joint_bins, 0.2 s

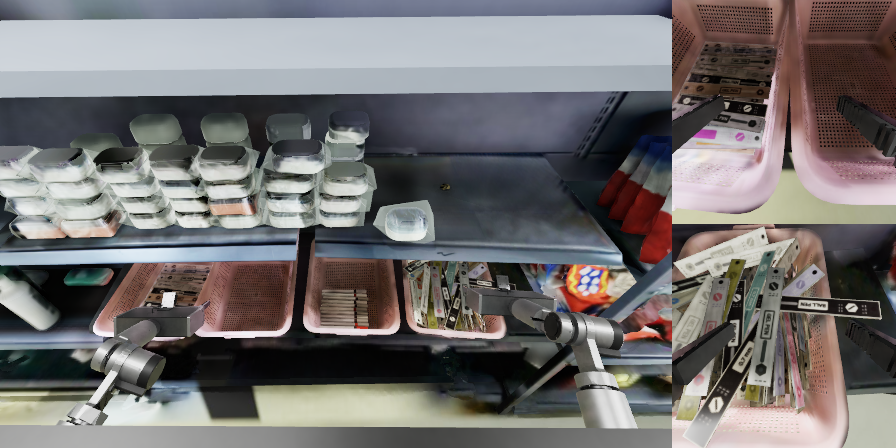R joints 108 -82 -83 -77 9 51 -5, 626 -390 144, 71 -5 -70, -7 -100 0, 92. L joints -80 -88 104 -100 17 45 -22, 593 399 125, 73 2 -68, 2 -100 -1, 92. Torso joints 666. Base. Camera 141 0 871, 71 1 -70, 1 -100 0

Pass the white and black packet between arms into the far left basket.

128 128 128 128 128 128 128 255 128 128 128 128 128 128 128 255 128 135 130 128
